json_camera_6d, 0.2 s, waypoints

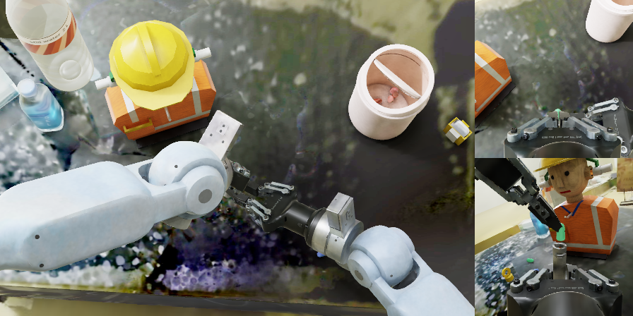R -11 50 1155, -80 -36 48, 58 -64 51, 20. L -5 15 1103, 20 -4 98, 86 49 -15, 3. Camera 1231, 0 -31 -95
{"right": {"position": [-0.011, 0.050, 1.155], "rotation": [-0.122, -0.685, -0.718, 0.582, -0.636, 0.508], "gripper": 0.020}, "left": {"position": [-0.005, 0.015, 1.103], "rotation": [0.476, -0.870, -0.128, 0.857, 0.492, -0.152], "gripper": 0.003}}

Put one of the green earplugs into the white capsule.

{"right": {"position": [-0.011, 0.050, 1.155], "rotation": [-0.122, -0.685, -0.718, 0.582, -0.635, 0.508], "gripper": 0.000}, "left": {"position": [-0.007, 0.020, 1.110], "rotation": [0.469, -0.872, -0.136, 0.859, 0.487, -0.158], "gripper": 0.000}}
